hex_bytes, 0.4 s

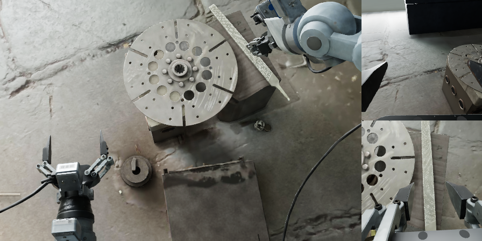R 176 1014 465, -25 90 34, 81 0 59, 45. L -214 936 226, -11 25 96, 99 1 11, 101. Camera 1331, 0 97 26, 100 0 0

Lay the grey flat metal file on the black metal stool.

7D47F89277FD8078058EB800800800800800800000
